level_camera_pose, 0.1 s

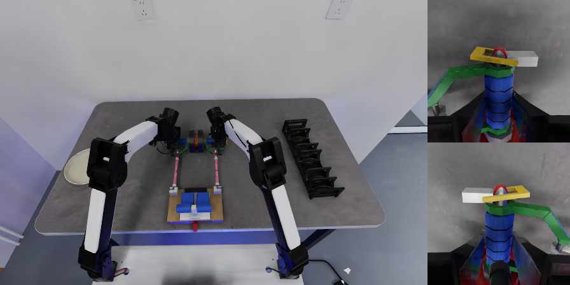R 7 756 649, -13 90 42, 3 43 -90, 29. L -169 758 645, 13 89 44, -3 -44 90, 28. Camera 815, 0 76 64, 100 0 0
R502689412487590542503543410029 L458689411513589544497456590028

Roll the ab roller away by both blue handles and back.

R502689407488590542503543410000 L458690406512590542497458591000
